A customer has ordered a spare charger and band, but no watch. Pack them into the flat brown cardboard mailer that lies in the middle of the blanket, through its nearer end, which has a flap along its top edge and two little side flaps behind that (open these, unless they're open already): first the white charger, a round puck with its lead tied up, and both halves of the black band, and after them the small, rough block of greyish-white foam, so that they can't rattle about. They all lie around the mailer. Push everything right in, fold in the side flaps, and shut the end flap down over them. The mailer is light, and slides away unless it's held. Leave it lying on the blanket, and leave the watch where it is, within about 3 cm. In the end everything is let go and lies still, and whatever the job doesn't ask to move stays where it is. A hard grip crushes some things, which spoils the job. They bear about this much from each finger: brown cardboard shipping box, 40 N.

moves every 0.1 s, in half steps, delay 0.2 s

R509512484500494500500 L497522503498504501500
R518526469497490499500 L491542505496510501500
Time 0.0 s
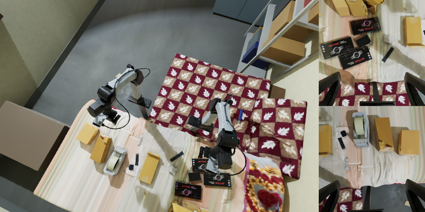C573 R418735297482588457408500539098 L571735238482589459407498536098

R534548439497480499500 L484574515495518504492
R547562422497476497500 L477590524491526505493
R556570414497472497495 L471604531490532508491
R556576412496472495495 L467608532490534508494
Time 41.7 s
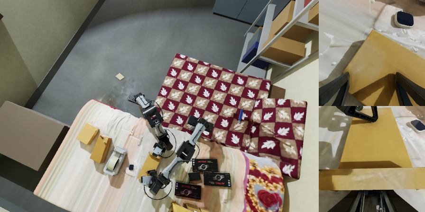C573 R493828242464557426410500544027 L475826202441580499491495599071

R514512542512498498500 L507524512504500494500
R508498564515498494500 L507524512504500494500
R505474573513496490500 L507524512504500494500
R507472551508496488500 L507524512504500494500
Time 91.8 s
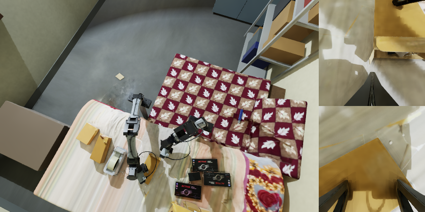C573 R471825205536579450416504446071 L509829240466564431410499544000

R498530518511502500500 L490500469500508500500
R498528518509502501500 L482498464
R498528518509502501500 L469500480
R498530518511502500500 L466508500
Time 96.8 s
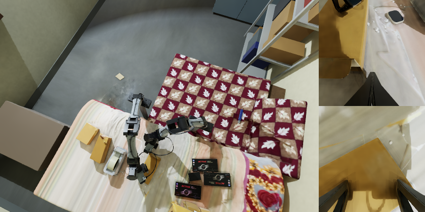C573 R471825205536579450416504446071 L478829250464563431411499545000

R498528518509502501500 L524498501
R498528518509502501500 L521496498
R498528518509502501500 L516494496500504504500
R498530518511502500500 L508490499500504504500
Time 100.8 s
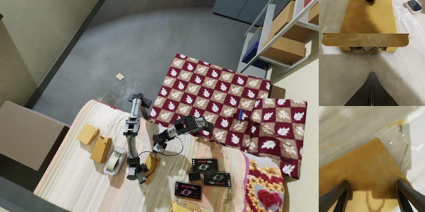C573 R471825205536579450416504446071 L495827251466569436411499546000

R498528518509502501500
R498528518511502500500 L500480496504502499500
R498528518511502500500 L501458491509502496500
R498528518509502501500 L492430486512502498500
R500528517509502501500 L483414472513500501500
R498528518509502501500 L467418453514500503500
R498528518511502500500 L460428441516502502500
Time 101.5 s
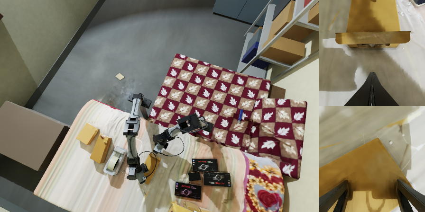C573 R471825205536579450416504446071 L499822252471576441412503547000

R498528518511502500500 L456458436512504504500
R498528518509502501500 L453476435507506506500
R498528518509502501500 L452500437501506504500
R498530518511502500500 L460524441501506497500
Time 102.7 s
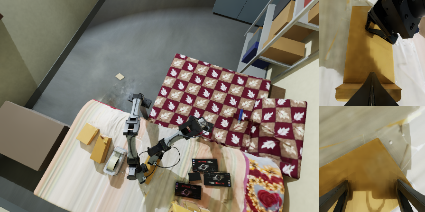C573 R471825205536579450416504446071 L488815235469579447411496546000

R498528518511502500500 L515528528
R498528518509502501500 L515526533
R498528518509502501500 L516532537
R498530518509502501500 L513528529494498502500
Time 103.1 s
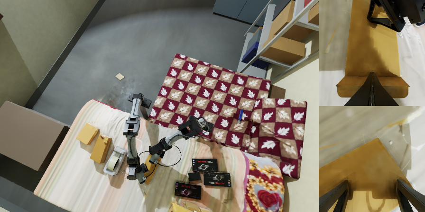C573 R471825205536579450416504446071 L492819239470580448412498547000

R498530518511502500500 L509524518493496503500
R498528518509502501500 L510524513492496501500
R498528518509502501500 L509524507491496499500
R498528518509502501500 L511530506491496499500
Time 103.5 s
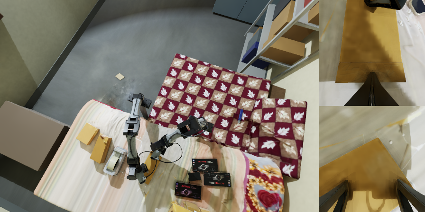C573 R471825205536579450416504446071 L493823244468579448412496548000

R498528518509502501500 L510536505492498497500
R498528518511502500500 L511544502495498493500
R498530518511502500500 L513550501496498491500
R500528517509502501500 L514552503496498491500
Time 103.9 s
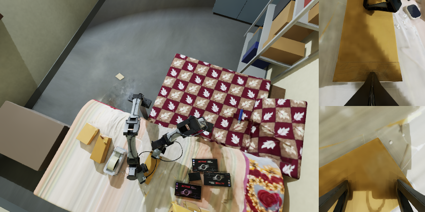C573 R471825205536579450416504446071 L493823245465576445412494547000

R500528517509502501500 L512550498498498490500
R498528518509502501500 L512548491498498490500
R498528518509502501500 L507542484499498492500
R498528518509502501500 L501534480497498493500
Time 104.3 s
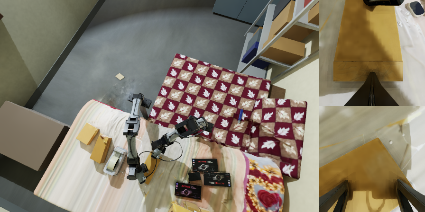C573 R471825205536579450416504446071 L493826245466575444412495547000

R498530518511502500500 L496526480498500494500
R498530518511502500500 L492520473
R498528518509502501500 L493518471
R498528518509502501500 L492520469
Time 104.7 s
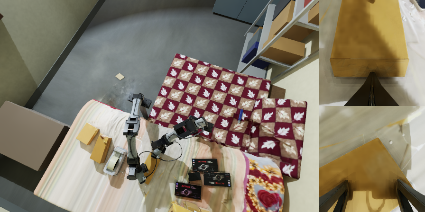C573 R471825205536579450416504446071 L493829244467576444412496547000

R498528518509502501500 L495522476
R498530518511502500500 L495522481
R498528518511502500500 L497522486
R498528518509502501500 L497522486
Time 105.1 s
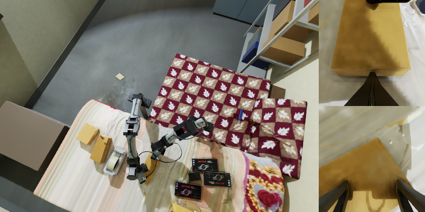C573 R471825205536579450416504446071 L492828242467576444412496547000

R498528518509502501500 L498522488
R498528518509502501500 L498522488
R498528518509502501500 L501518491
R498530518511502500500 L499510492
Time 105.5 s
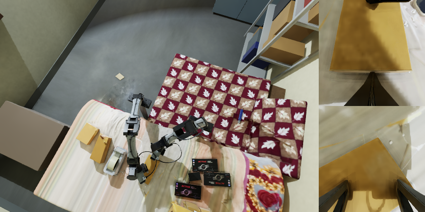C573 R471825206536579450416504446071 L492830241467576444412497547000

R500530517511502500500 L499502492
R498528516509502501500 L497500493
R499528515509502501500 L497500493
R500528517509502501500 L497498493
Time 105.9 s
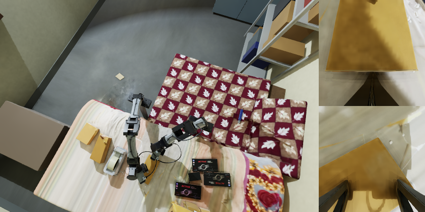C573 R471825206536579450416504446071 L492831241468577444412498548000

R498528518509502501500 L497498493
R498530518511502500500 L497498493
R498530518511502500500 L499496492
R499528515509502501500 L497496493
R498528516509502501500 L498496494
R498528518509502501500 L497496493
R498530518509502501500 L508486510
R498530518511502500500 L518476525
R498530518511502500500 L531464541498498501514
R499528515508502499500 L539448556498498501507
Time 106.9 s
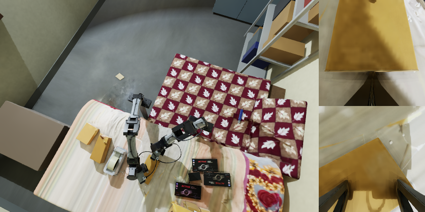C573 R471825206536579450416504446071 L492832241468577444412498548000

R499528515508502499500 L541422561495496504540
R498528518509502501500 L543408571496498506540
R498530518511502500500 L541416561498498505540
R500528517511502500500 L537430550497496503540
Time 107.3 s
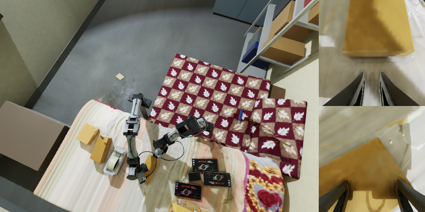C573 R471825206536579450416504446071 L499826247469577445412499548036

R499528515508502499500 L530456538497496503540
R499528515508502499500 L526472533498498501522
R500528517509502501500 L523484525498498501507
R500528517509502501500 L519488521
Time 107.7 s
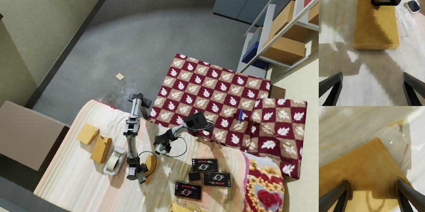C573 R471825206536579450416504446071 L502816253468576444412498547094

R498530518511502500500 L516490519
R498528518509502501500 L514490518
R499528515508502499500 L514490518
R500530517511502500500 L514490518
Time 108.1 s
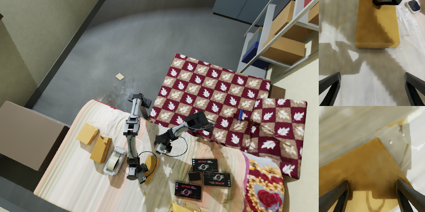C573 R471825206536579450416504446071 L503815253469576444412498547098

R500528517509502501500 L510490513
R499528515508502499500 L507494506
R500528517509502501500 L506498504
R500528517511502500500 L505502502
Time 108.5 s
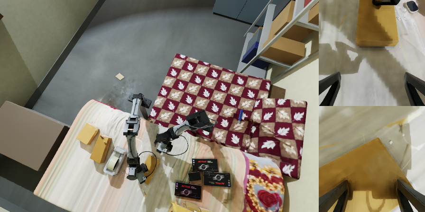C573 R471825206536579450416504446071 L504814255468576443412498547098

R498528516509502501500
R499528515508502499500
R500528517508502499500
R499512513511502500500
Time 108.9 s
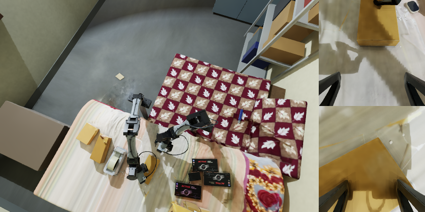C573 R471825206536579450416504446071 L504814255468576443411498546098

R499496509511502500500
R499478503508502499500
R499464492
R496442491500502500507
R492418486496502500507
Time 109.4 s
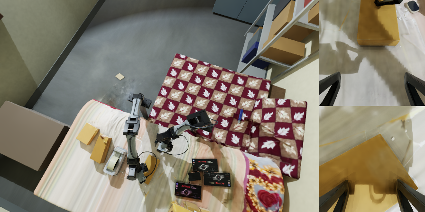C573 R471825208536581454416507446071 L504814255468576443411498546098

R485386489489502500516
R476354492486502501513
R476360482479502502513
R476350466470502501507
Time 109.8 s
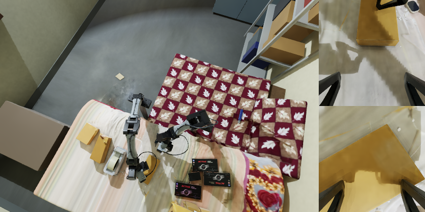C573 R471824213536586464416513447087 L504814255468576443411498546098

R484362459470500501500
R486360465470498501500
R487364462470498501500
R488364458468498502500
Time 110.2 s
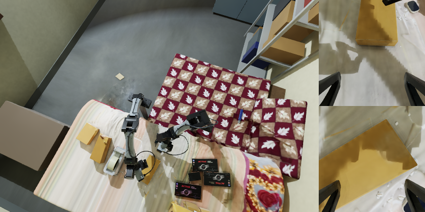C573 R469819216536587466415515449096 L504814255468576443411498546098

R489364455466498500500
R492370452466498500500
R493374454466498500500
R493378454466498500500
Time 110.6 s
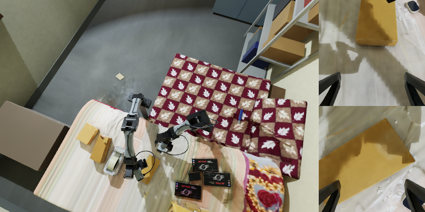C573 R468816217536587467415516450096 L504814255468576443411498546098

R493380455467496502500
R493382455468496502500
R493384455468498502500
R494390457470498501500
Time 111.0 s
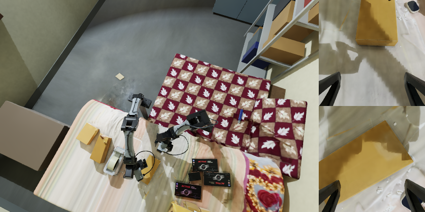C573 R468815217536587466415515449096 L504814255468576443411498546098

R496408463474498499500
R499438475483498500500
R503476490493498498500
R504504499
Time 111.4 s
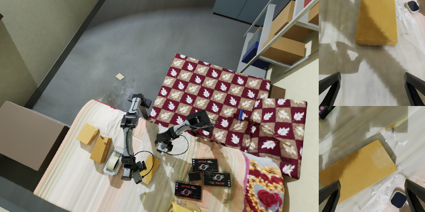C573 R466802212535583456415508448096 L504814255468576443411498546098

R503512503
R503512503
R501512502
R501512502
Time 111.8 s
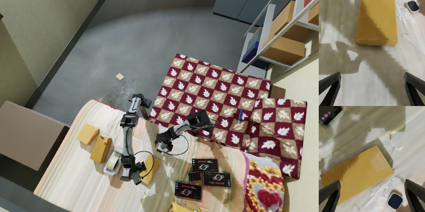C573 R467800211536581454416507447096 L504814255468576443411498546098

R501512502
R501512502
R501512502
R499512503
R501512502
R501512502
R499512503
R499510503
R501510502
R501510502
R499510503
R501508502
R501506502
R501504502
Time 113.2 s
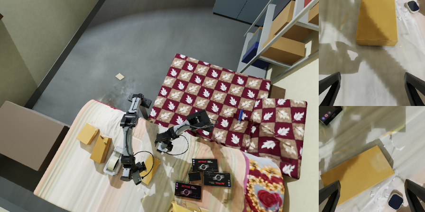C573 R467800211536581454416507447096 L504814255468576443411498546098

hold
hold
hold
hold
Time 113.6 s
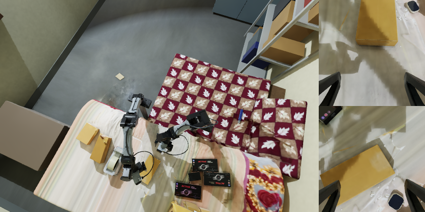C573 R467800211536581454416508447096 L504814255468576443411498546098

done
